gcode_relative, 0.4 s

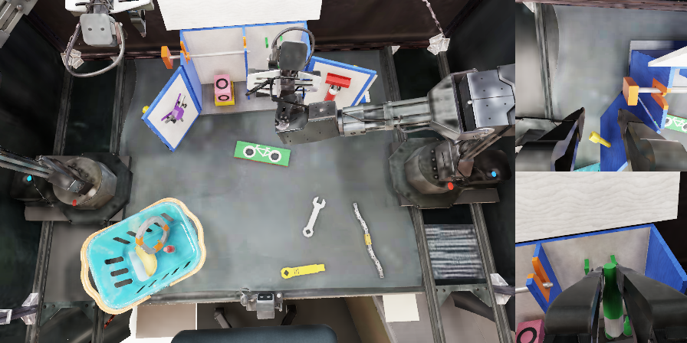R 240 -55 259, 98 -3 -21, -4 -100 -7, 9. L 275 264 293, 0 -1 -100, 4 -100 1, 32. Camera -182 14 814, 25 -1 -97, -5 -100 -1

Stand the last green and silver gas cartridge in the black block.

T1 G91 G1 X-3.7 Y15.6 Z-42.5 A-1.2 B-6.5 C1.2 S0.0
T2 G91 G1 X0.0 Y0.0 Z0.0 A0.0 B0.0 C0.0 S32.5
